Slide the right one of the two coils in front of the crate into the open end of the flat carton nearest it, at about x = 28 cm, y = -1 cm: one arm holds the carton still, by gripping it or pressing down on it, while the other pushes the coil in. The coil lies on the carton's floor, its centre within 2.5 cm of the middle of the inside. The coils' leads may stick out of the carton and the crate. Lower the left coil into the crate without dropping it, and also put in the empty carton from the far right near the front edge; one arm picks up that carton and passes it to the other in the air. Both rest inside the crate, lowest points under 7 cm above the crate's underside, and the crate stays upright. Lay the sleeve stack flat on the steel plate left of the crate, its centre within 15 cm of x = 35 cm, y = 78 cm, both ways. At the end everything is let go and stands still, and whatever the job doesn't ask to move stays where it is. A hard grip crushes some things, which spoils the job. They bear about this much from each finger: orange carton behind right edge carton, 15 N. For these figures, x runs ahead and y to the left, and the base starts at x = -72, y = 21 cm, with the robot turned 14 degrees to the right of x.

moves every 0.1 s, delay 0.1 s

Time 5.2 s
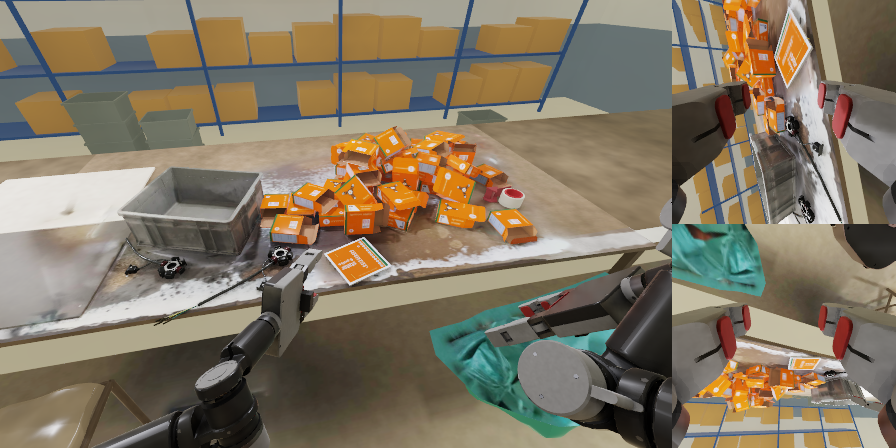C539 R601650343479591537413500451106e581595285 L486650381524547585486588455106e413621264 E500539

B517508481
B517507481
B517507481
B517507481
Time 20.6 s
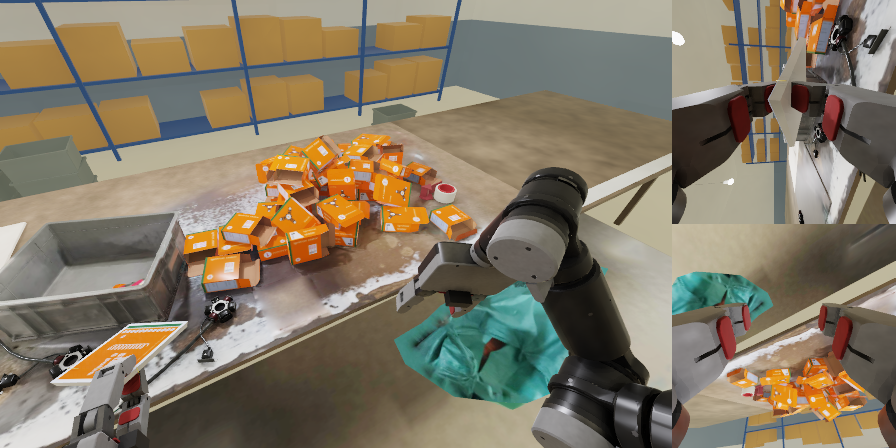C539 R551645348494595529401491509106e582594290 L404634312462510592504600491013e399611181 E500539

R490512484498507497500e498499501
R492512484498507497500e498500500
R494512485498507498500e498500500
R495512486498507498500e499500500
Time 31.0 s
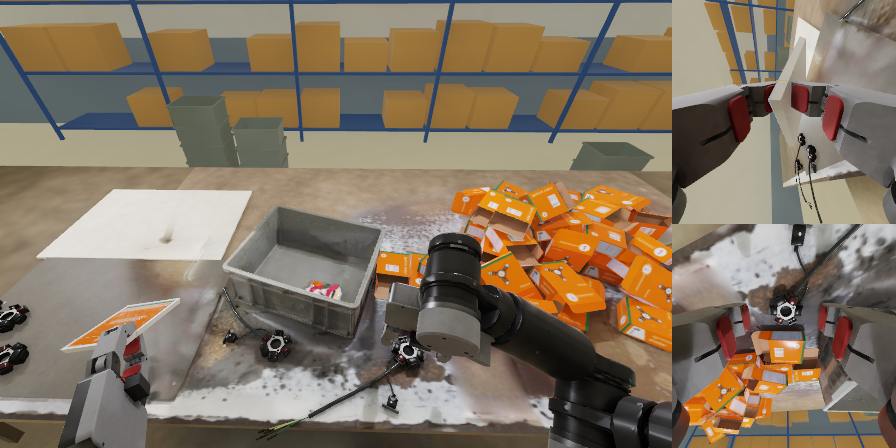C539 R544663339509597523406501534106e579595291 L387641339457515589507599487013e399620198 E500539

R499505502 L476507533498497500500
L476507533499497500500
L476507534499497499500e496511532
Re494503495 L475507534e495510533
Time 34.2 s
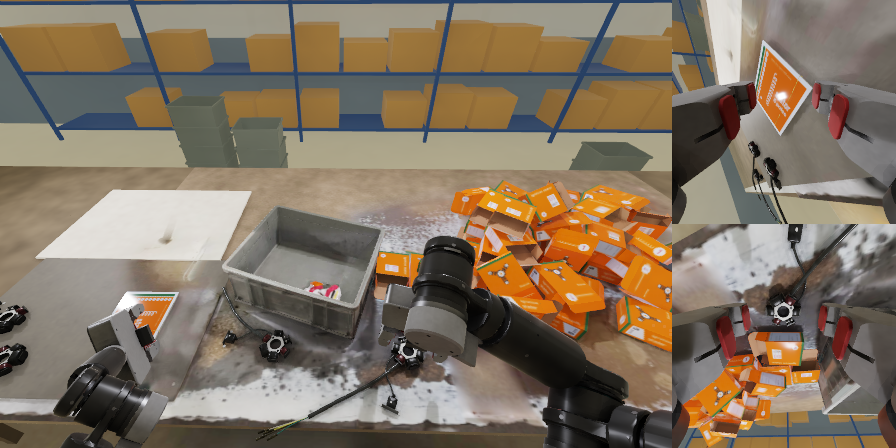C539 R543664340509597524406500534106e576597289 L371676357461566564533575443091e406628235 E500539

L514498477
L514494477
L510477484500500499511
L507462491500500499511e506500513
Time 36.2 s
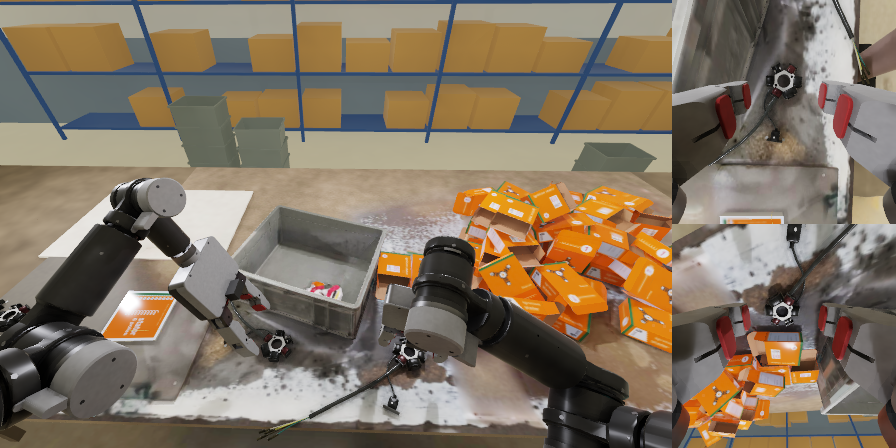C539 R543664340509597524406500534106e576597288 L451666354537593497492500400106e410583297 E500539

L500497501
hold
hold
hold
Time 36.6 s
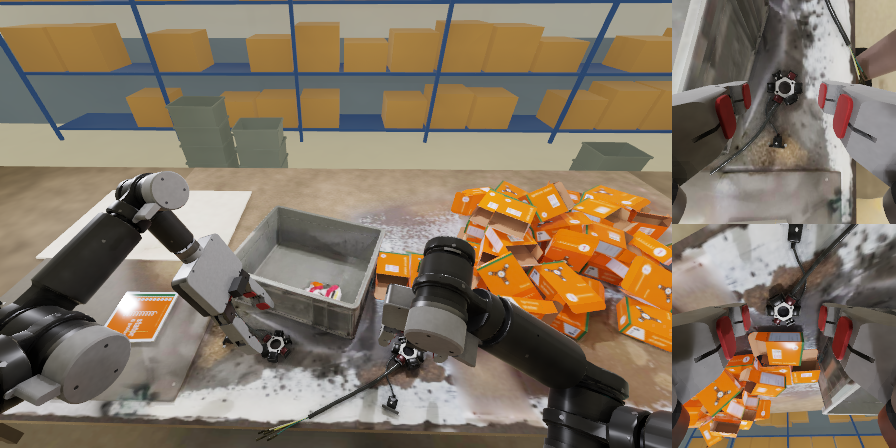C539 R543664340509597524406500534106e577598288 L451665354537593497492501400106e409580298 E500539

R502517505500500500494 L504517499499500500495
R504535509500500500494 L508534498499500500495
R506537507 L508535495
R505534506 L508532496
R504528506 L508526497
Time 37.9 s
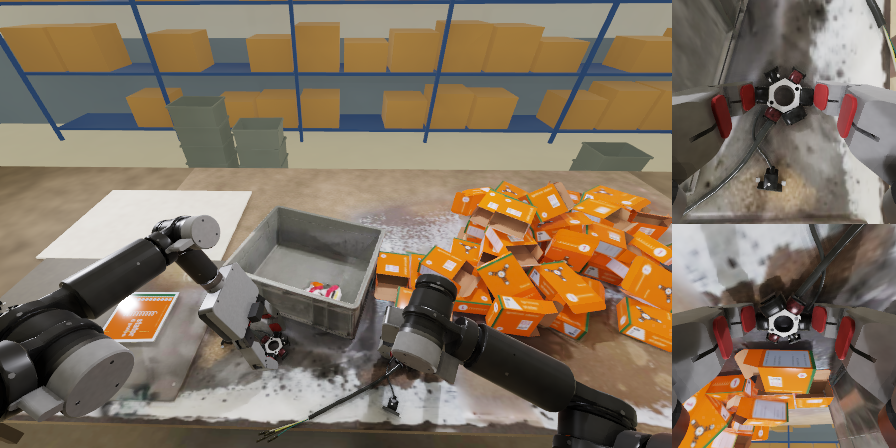C539 R546688345509597523406501535071e580605284 L458687352537593496492499400074e410580298 E500539

Re494502496
R498488499 L500484500
R500477500 L500470500
R500472502 L496467504500495500500
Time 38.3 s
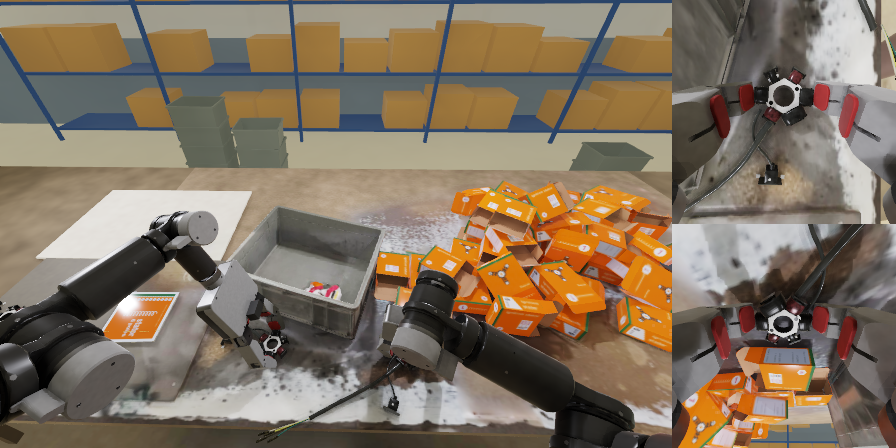C539 R546683345509597523406501534071e578604284 L458681352537593496491499400074e410583297 E500539

R500471501 L492467505500491500500
R497478500500497499500 L486468508501485500500e489519493
R496485500500494499500 L480469511501480500500e489519492
R495488499500489499500 L475470512501478500500
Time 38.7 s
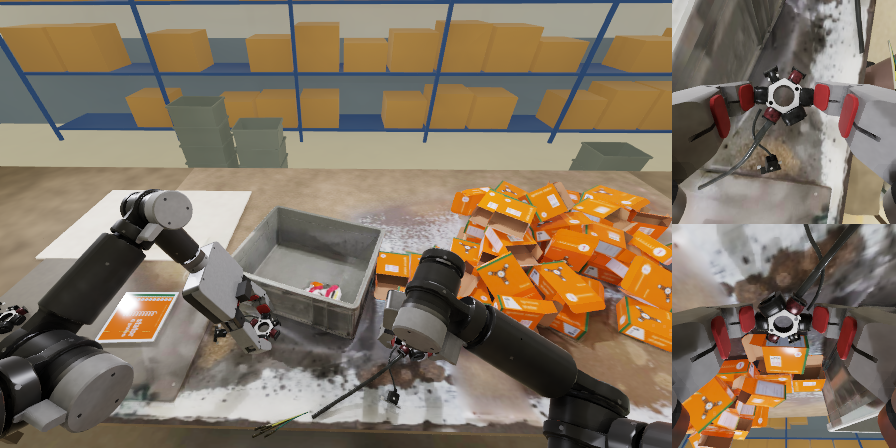C539 R545674345509597523405501530071e577601286 L450667355536593504514499401074e408588295 E500539

R493490498500485498500 L476469511500476499500
R490492496500480497500 L475468512500476500500
R489494495500475496500 L473468513501476500500
R489496496500473496500 L471469515501476500500
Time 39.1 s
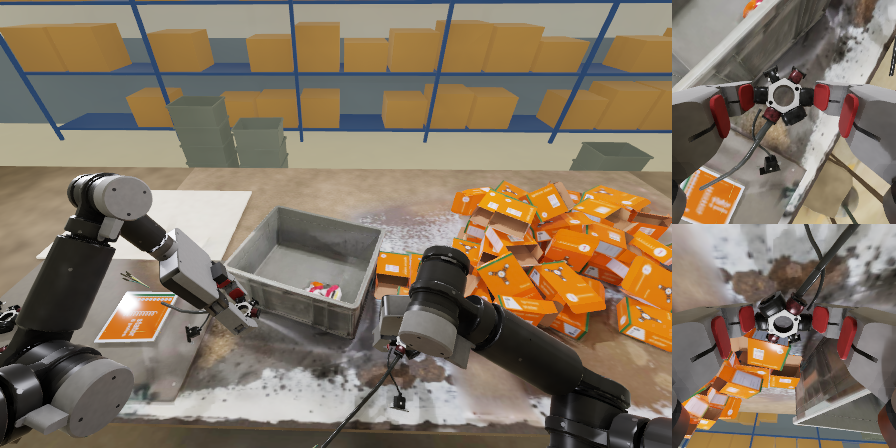C539 R540670343505597525400506498071e578599287 L439653360532593518550499414074e407590294 E500539

R488497496500473496500 L470471515500476500500
R489497496500476497500 L467474516501477500500
R490497497500478497500 L465476517501479500500
R490498497500478497500e497504496 L462481518500480500500
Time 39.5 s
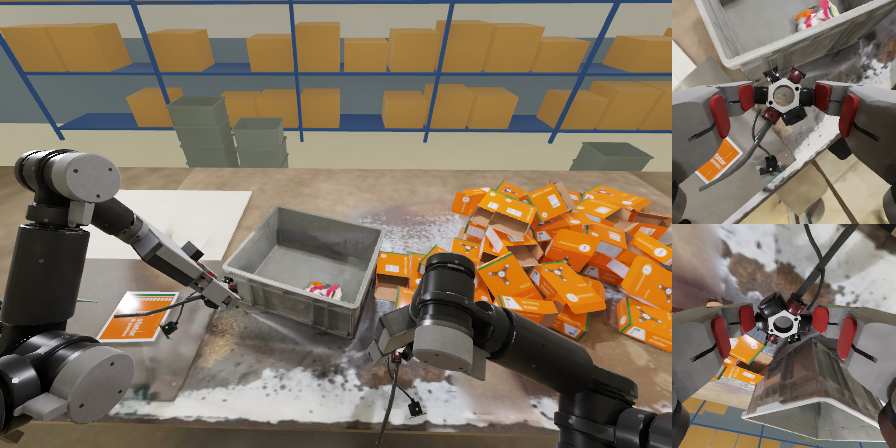C539 R536669340501597525409511460071e581599289 L425642367524593527577499436074e407586295 E500539

R489497498501478497500e495505495 L459484519500481500500
R488498496500478498500 L456484520500481500500
R489498497500478497500 L453485522500480500500
R490497498500479497500 L452485522501479500500e478481506
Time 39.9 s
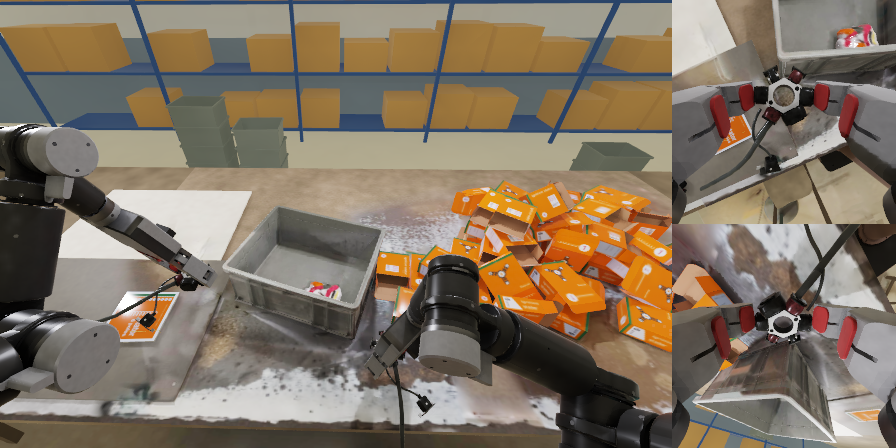C539 R531669338496597525429515431071e581599289 L406635376514593533592499462074e401579298 E500539

R490497498500478497500e494501497 L452484522501479500500e477479505
R490497499501478497500e492503495 L472491512500489501500
R487497496500479498500 L493497502
R488497497500478497500
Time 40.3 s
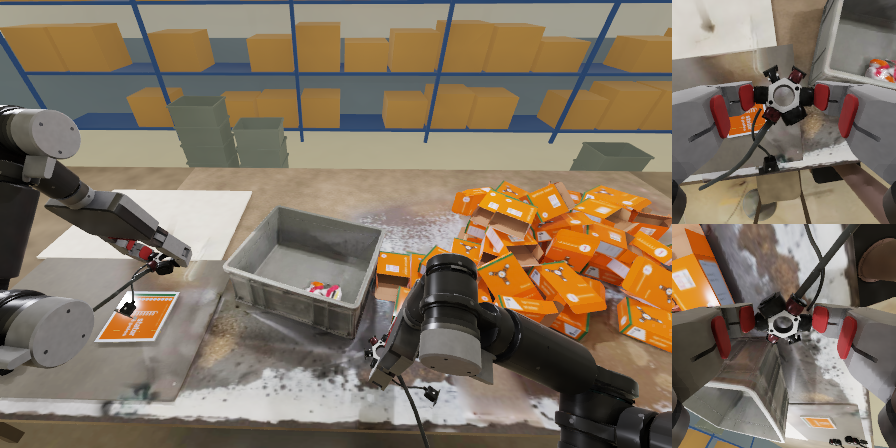C539 R527668336493597523457517411071e581598289 L392632381507593535598500482074e395574299 E500539

R489497498500478497500
R490497498500478497500e493498499
R489497499500478497500e490499497
R492498499500489499500 Le494500500
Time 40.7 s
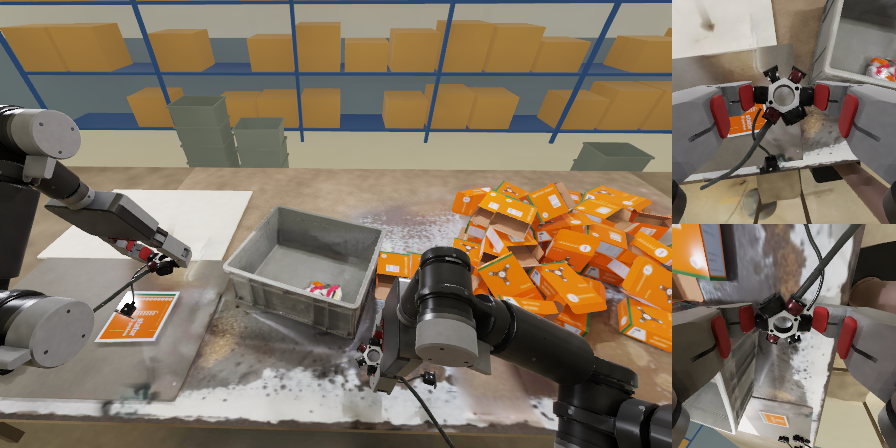C539 R523668334491598518493518402071e580596291 L392632381507593535598500482074e395574299 E500539

R498498502 Le494500500
R499498502
R499498502
R499499502
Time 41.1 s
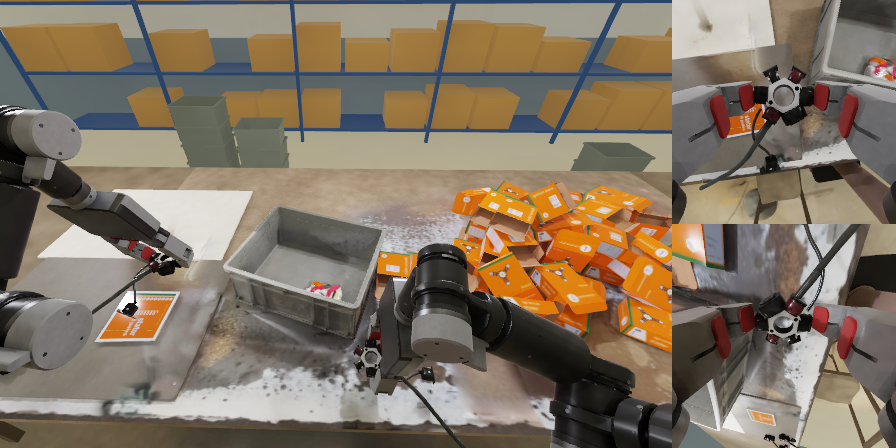C539 R522668334490598518494518402071e579596291 L393632381507593535598500481074e395574299 E500539

R499499502
hold
hold
hold
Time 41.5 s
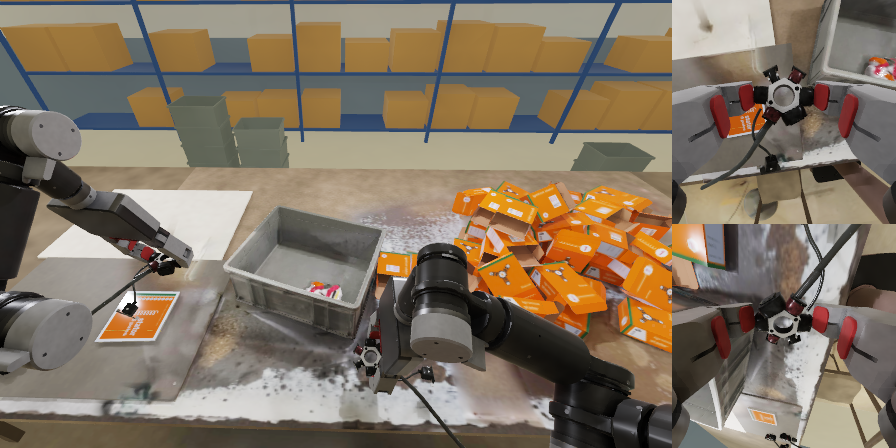C539 R522668335490598519494518402071e579596290 L393632381507593535598500480074e395574300 E500539

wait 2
B503496498
B505492496
B508488495
B509485494
B510484494
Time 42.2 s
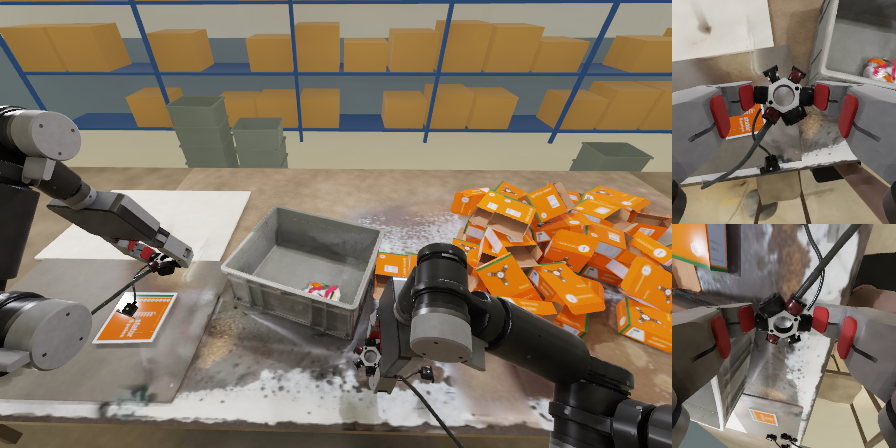C539 R523668336490598519494518402071e580595292 L394632382507593535598500480074e395574301 E500539

B510483493
B510483493
B510483493
B510483493
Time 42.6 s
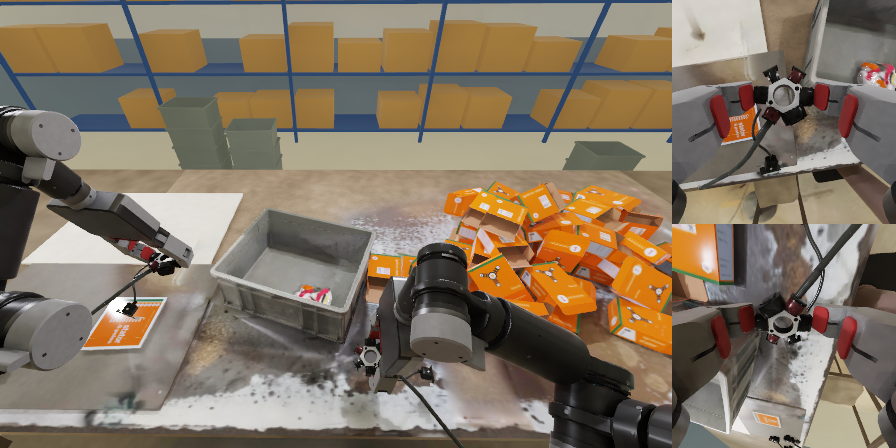C539 R525667335490598519494518402071e582595291 L396631380507593535598500481074e398574299 E500539

B510484493
B510484493
B510484493
B510484493
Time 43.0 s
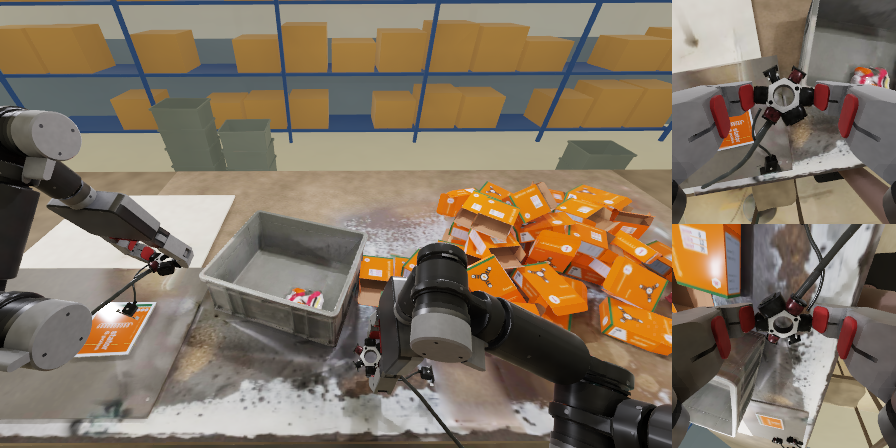C538 R523670334490598519494518402071e580598290 L394634379507593535598500481074e395576298 E500539

B510484493
B511484493
B511484493
B510483493
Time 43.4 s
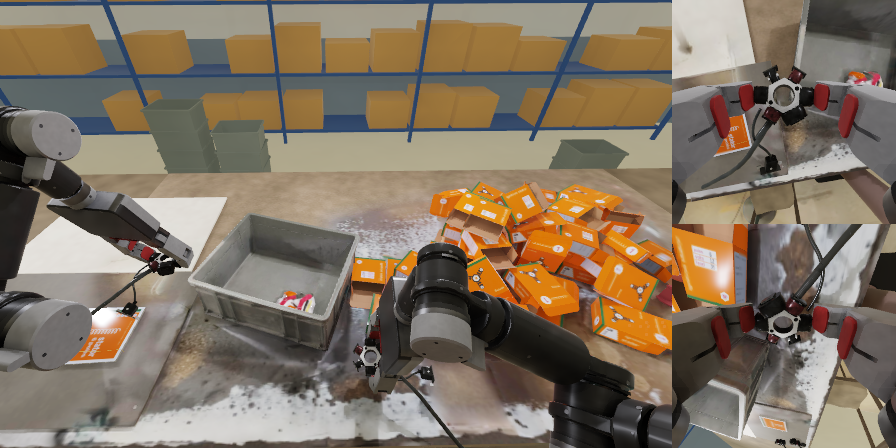C538 R525667334490598519494518402071e582595290 L397631380507593535598500481074e398573298 E500539

B510483493
B510483493
B510484493
B510484494
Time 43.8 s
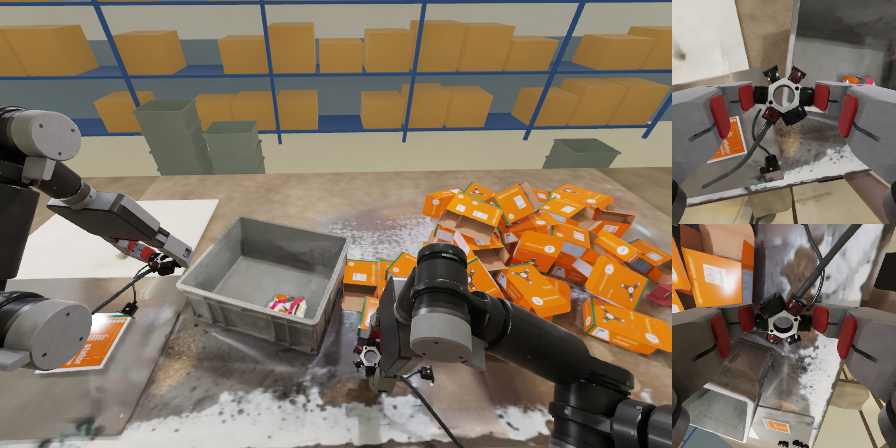C539 R522673332490598519492518402071e578600286 L394637380508593535598500478074e394579299 E500539

B510484494
B510484493
B510484493
B510484493
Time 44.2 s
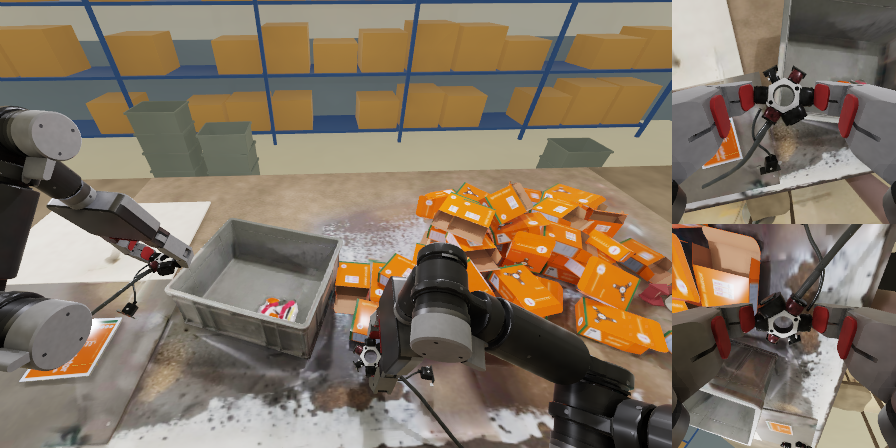C539 R526669333490598519493518402071e582597288 L398633379507593535598500480074e398576298 E500539

B510484493
B510483493
B510483493
B511483493
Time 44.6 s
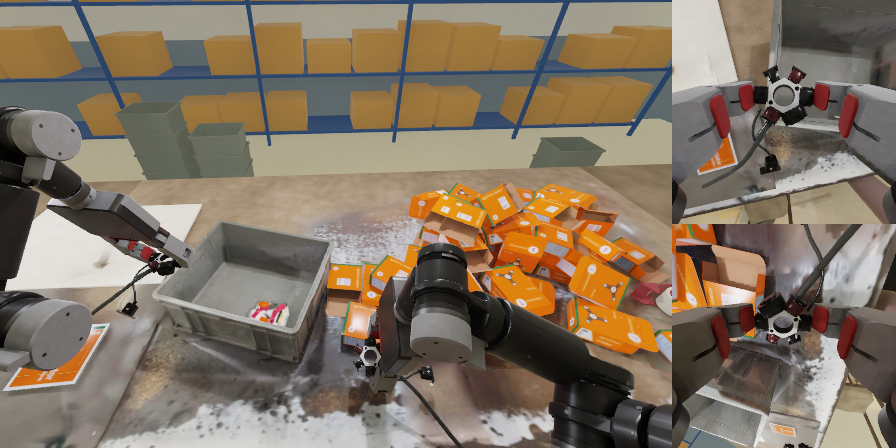C539 R525670333490598519494518402071e582598289 L397634379507593535598500481074e398576297 E500539

B511484493
B511484493
B510484493
B510484493
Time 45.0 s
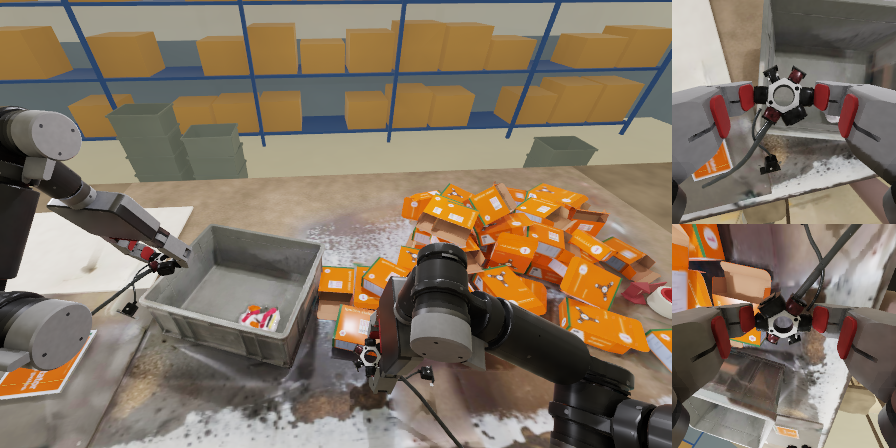C539 R524670332490598519493518402071e581597287 L396634378507593535598500480074e397576297 E500539

B510484493
B510484493
B510484493
B510483493
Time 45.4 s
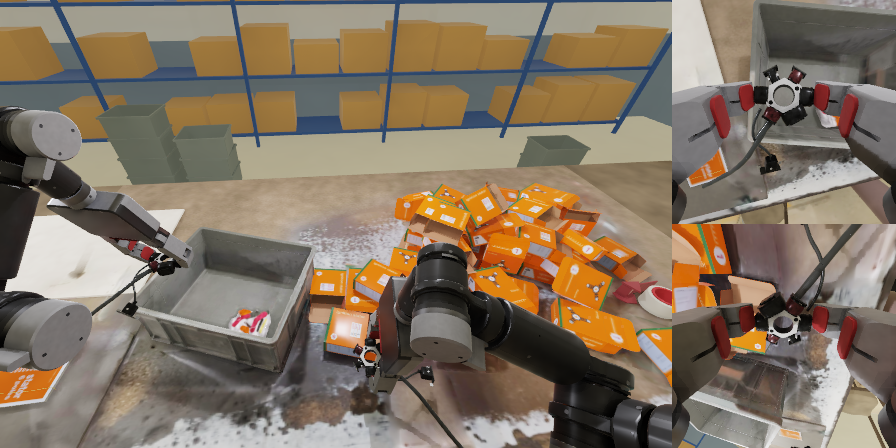C539 R526670333490598519494518402071e583598289 L398634379507593535598500481074e399577298 E500539

B510483493
B510483493
B510484493
B510484493
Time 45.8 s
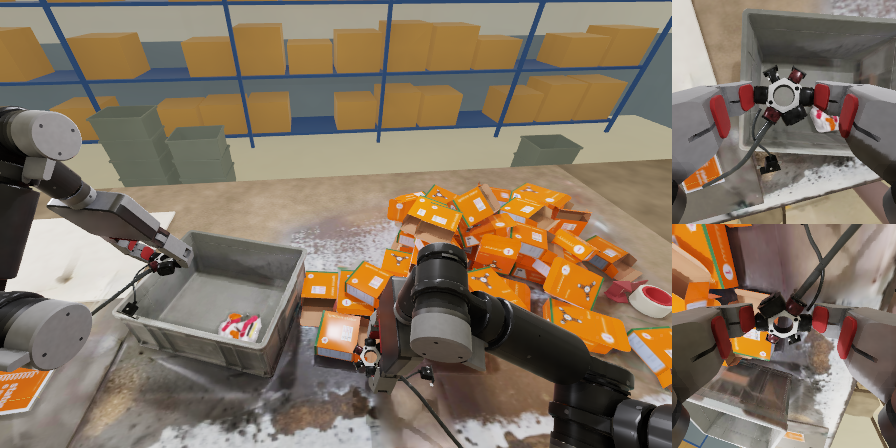C539 R524668336490598519493518402071e580596291 L395632382507593535598500480074e396574301 E500539

B510484493
B508488495
B505492497
hold
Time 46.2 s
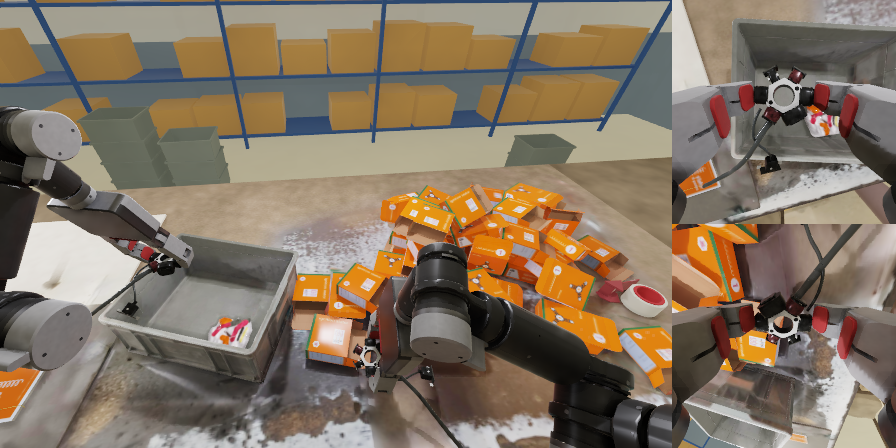C538 R523667335490598519493518402071e579595290 L395632382507593535598500479074e394574300 E500539

hold
hold
hold
hold
R500499509 L502516505
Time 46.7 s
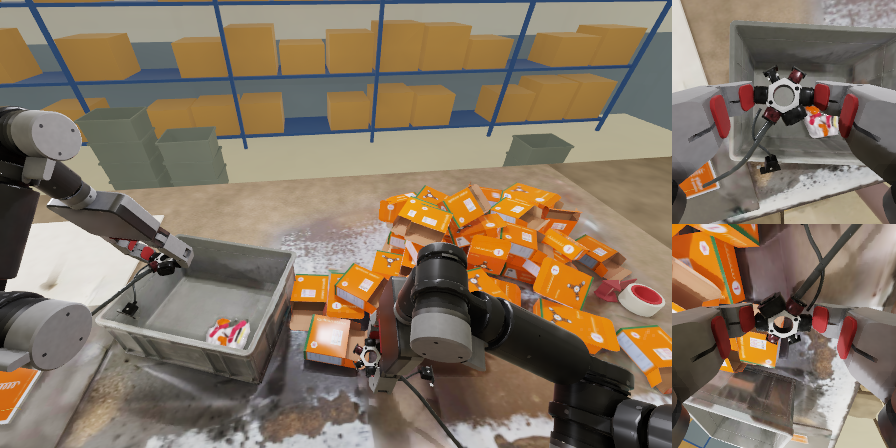C538 R522667334490598519493518402071e578594290 L394632382507593535598500479074e394575300 E500539

R499499519 L503532509
R500499523 L503538508
R500499523500501501500 L503538508
R500499522e495490503 L503538509
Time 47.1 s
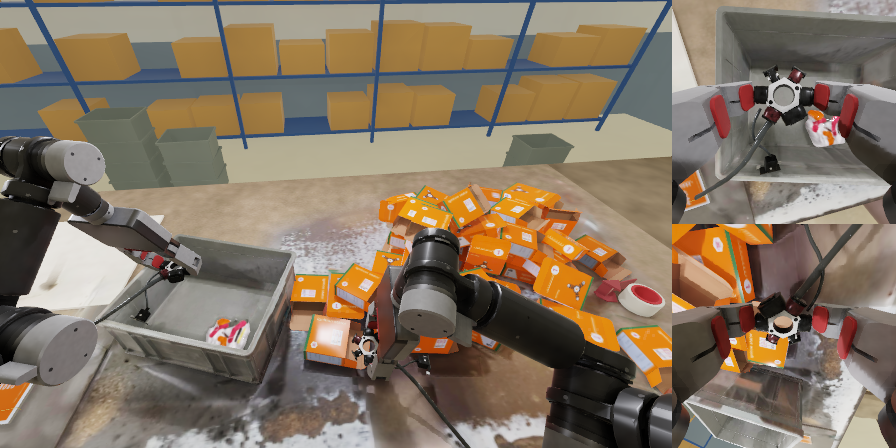C538 R522667344490598519492518402071e577590292 L395646386508593536598500480074e394581298 E500539

R500499522e493487503 L504538509
R499499512 L504538508
R501499503 L503538508
L503537508
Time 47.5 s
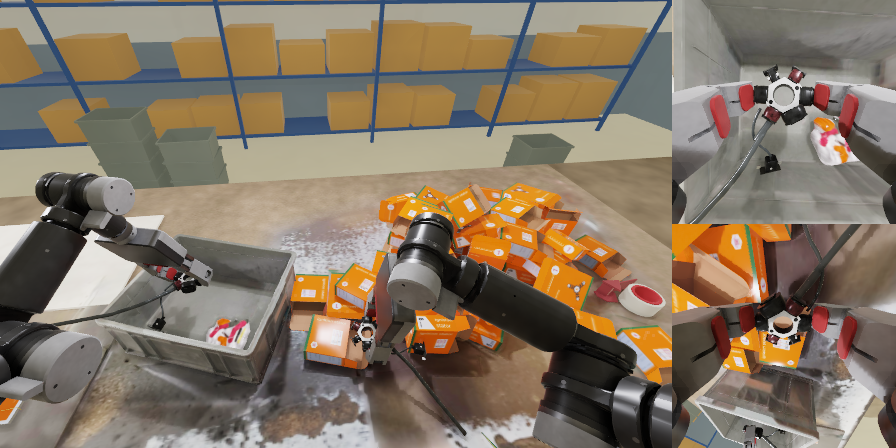C538 R521667349489598519492518402071e576587293 L396663390507593536598500480074e394585297 E500539

L503535508
L502528505
L501522503500501499500
L501520502
